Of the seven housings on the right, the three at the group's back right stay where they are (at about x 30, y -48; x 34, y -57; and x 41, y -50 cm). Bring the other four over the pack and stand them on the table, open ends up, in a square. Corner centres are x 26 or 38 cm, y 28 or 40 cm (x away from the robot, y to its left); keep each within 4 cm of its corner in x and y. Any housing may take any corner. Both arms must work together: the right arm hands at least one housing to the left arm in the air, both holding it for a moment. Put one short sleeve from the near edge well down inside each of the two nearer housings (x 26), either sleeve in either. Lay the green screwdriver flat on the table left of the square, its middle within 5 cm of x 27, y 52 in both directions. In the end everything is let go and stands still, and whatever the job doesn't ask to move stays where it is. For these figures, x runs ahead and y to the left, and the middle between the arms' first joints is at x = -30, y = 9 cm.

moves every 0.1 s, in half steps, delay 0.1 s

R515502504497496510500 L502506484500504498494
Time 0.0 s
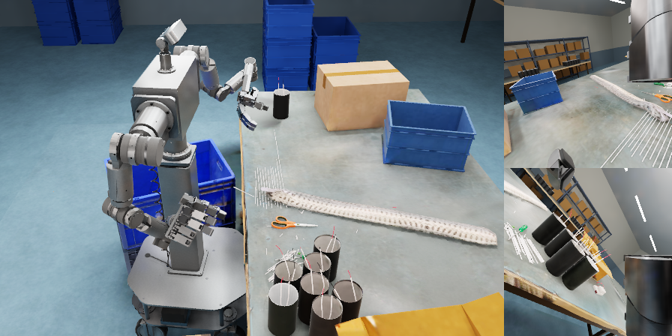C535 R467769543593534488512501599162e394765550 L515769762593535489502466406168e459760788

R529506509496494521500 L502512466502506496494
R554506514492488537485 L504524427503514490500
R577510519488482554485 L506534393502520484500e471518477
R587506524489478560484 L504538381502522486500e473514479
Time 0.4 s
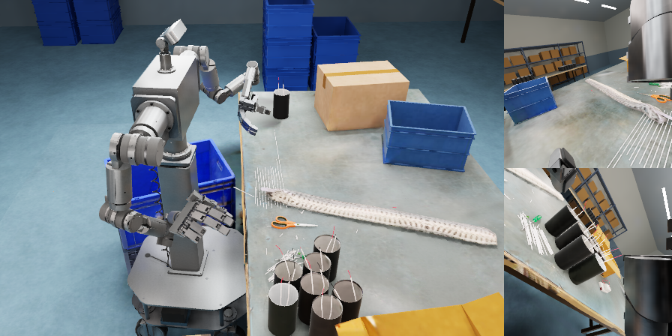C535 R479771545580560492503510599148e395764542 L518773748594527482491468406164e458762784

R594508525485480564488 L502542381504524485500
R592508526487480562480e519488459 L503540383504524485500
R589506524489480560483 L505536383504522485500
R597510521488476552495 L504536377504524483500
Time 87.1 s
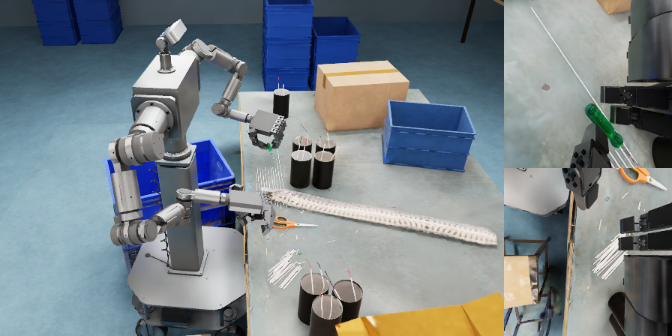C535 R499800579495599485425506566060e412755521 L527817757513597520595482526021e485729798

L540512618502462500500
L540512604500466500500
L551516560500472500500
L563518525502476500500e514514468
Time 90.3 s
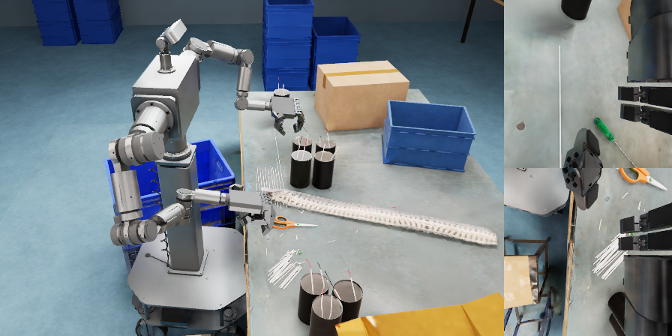C535 R499800579495599485425506566060e412755521 L548807776495598519574491567059e492714794

hold
hold
hold
hold
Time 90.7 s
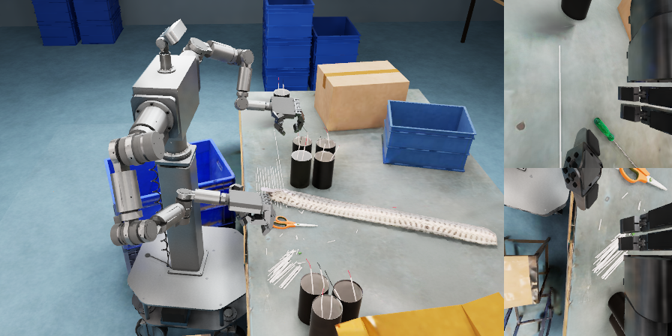C535 R499800579495599485425506566060e412755521 L548807776495598519574491567059e492714794

hold
hold
hold
hold
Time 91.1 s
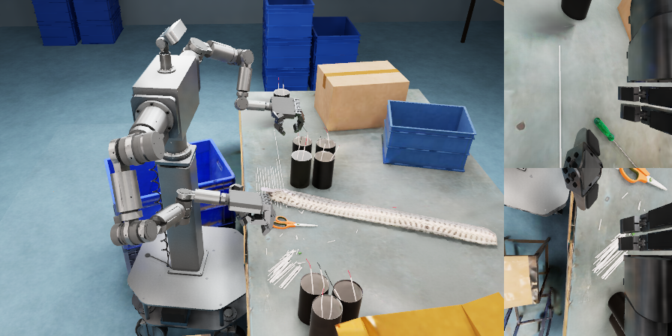C535 R499800579495599485425506566060e412755521 L548807776495598519574491567059e492714794

hold
hold
hold
hold
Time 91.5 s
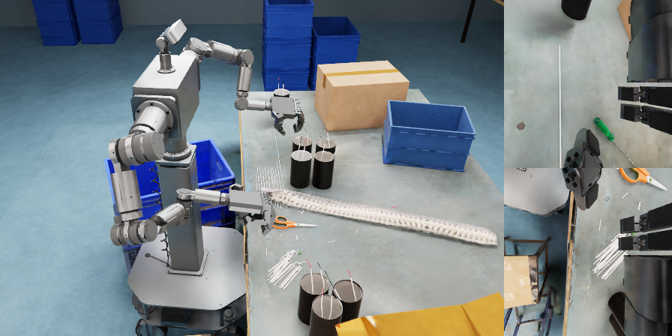C535 R499800579495599485425506566060e412755521 L548807776495598519574491567059e492714794

done
